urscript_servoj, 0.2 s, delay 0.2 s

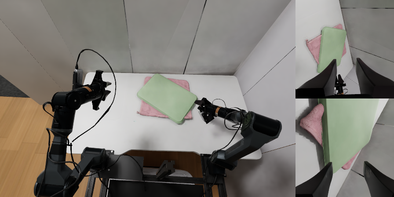R joints -19 100 -31 -86 -48 -69, 329 -249 104, 57 58 -58, 28 53 80, 52. L joints -2 54 -69 -17 64 -73, 249 239 387, 68 -31 -66, 65 -17 74, 34. Camera -124 48 953, 50 2 -87, 4 -100 0
servoj([-0.3348, 1.7397, -0.5409, -1.4949, -0.8339, -1.1960]) # right
rq_move(123) # right
servoj([-0.0264, 0.9366, -1.2005, -0.3029, 1.1122, -1.2753]) # left
rq_move(169) # left

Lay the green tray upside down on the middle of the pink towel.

halt
